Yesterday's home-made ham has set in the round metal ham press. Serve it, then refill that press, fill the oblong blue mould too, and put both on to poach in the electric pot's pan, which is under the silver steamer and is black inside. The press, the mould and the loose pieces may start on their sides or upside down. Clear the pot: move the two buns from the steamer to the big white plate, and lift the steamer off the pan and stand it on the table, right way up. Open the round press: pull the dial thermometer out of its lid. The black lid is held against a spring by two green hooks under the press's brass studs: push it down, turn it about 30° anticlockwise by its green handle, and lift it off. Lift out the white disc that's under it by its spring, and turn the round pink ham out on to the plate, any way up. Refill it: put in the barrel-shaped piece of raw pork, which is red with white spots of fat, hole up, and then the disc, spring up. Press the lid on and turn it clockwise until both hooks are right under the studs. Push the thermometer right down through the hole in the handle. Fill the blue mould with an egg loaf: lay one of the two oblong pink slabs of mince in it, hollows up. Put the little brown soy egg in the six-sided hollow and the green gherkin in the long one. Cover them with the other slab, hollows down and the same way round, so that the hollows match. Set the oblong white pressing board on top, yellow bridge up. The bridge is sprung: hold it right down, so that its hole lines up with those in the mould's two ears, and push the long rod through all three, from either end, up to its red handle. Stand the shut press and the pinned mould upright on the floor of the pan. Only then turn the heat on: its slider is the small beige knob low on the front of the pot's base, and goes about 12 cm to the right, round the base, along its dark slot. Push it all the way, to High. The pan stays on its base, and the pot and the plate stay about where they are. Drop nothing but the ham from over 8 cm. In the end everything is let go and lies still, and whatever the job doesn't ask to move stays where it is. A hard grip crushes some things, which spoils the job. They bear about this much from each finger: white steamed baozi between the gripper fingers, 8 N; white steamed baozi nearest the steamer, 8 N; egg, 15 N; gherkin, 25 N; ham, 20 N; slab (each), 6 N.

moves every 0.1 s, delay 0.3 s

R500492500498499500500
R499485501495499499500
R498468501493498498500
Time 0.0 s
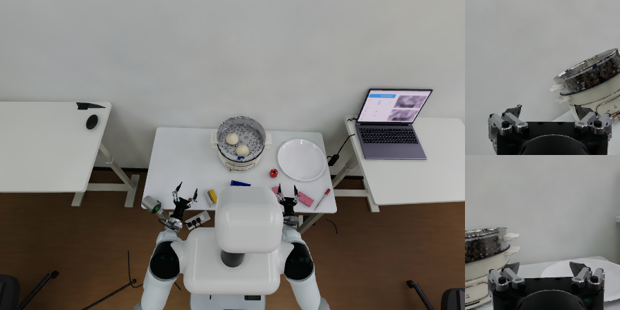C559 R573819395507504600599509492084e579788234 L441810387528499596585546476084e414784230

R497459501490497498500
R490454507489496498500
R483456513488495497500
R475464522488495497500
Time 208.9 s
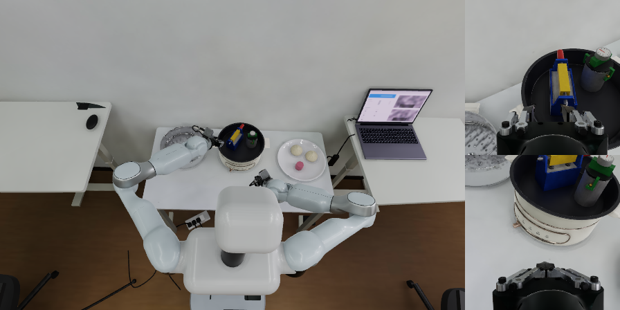C559 R524831410481575563588485544000e617742332 L476808454535573559585501448040e387726350

R436531509508523508500e415571519 L451501458
R436530511508524508500e408567507 L451500458
R442531511507523507500 L454500461
R445528511506520506500 L458500464
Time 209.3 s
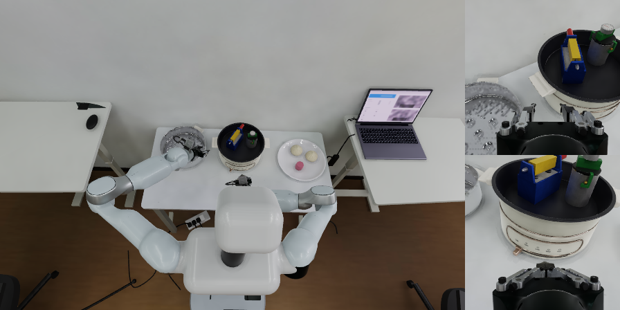C559 R508839418500565576599489510000e595762345 L457808439535573559585501447040e372724334

R466521510503511504500 L471500474
R483515509500503502500e476515490 L481501484
R499509506e494509492 L494500493
R502506500 L498500497
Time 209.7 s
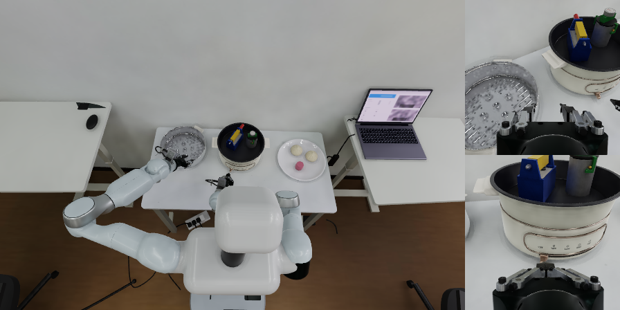C559 R488850426520556580597499477000e563781347 L436808424535573558585501448040e361722313

R499503498
R500502499
R500502499
hold
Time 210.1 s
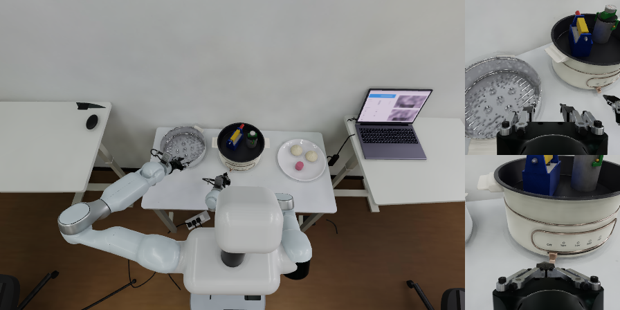C559 R488851428520557580597499476000e558784345 L435808422535573558585501447040e359722309

hold
hold
R502505506
R504510511500499500500
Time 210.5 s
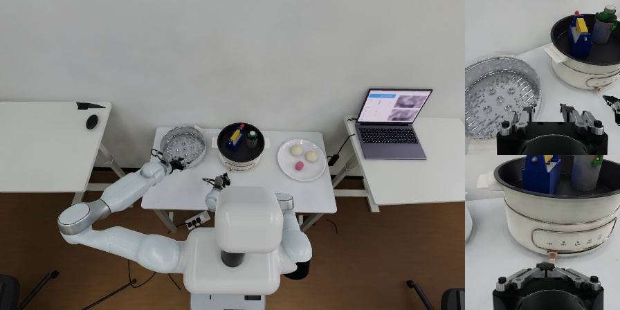C559 R488852427520557580597499476000e558784345 L435808422536573558585501447040e359722309

R508516518
R509520522500499499500
R511517518500499499500
R511513512500498499500e504505494
R520507501500495500500e526504491
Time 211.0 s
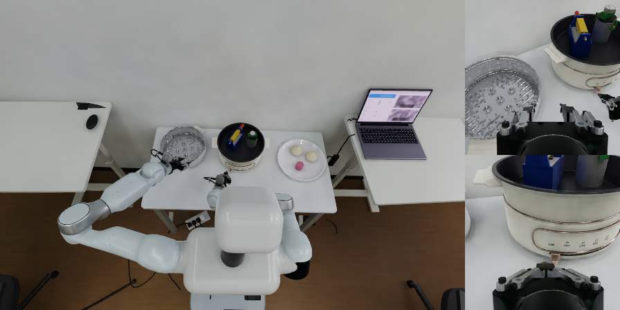C559 R490856433519557580597499478000e558784345 L435808422536573558585501447040e359722309

R532505491500493500500
R539503490500491499500
R542503492499491498500
R544501496500492498500
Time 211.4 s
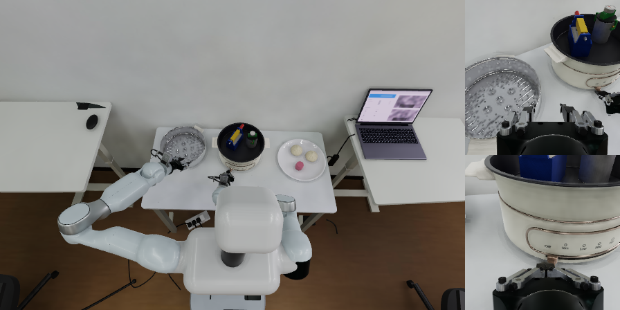C559 R493860436513556582599500484000e563785343 L435808422536573558585501447040e359722309

R544498500501492499500e549487485
R544499504500492499500e546486485
R545501505500493499500
R536500505500495499500
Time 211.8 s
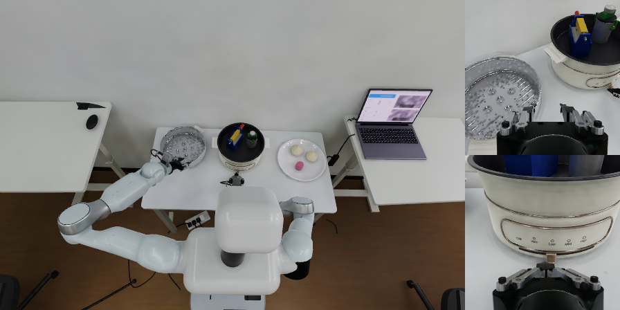C559 R505861432501557582600500499000e582781339 L435808422536573558585501447040e359722309

R527498506500496498500
R519498506501496499500
R518498506501497499500
R514498504
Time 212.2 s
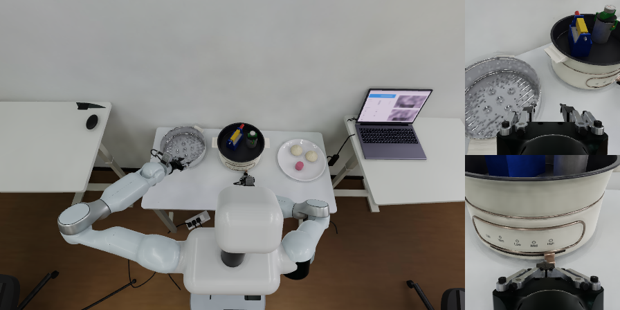C559 R518861433492557582600500510000e596776334 L435808422536573558585501447040e359722309

R509498503
R504498502
R503498502
R503498502
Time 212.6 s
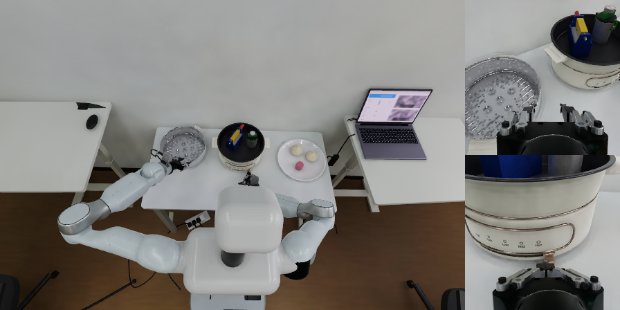C559 R522861434489557582599499514000e599774333 L435808422536573558585501447040e359722309

R503498502
R503499502
R503499502
R503499502
R503500501
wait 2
R498498496500501500500
R495495492500502500500
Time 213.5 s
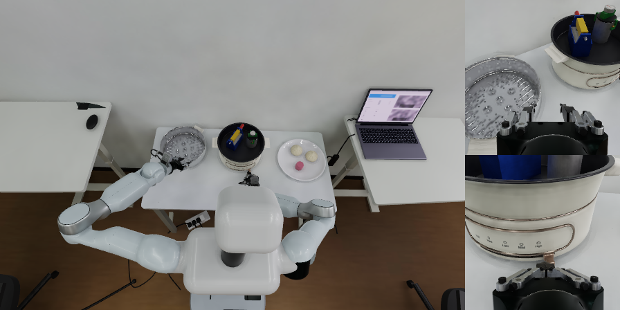C559 R522861434489557582599499514000e600773333 L435808422536573558585501447040e359722309

R491486479500502501500
R489479468
R490475460499499502540
R495473457499499501540
R496480465499498501533e516497483
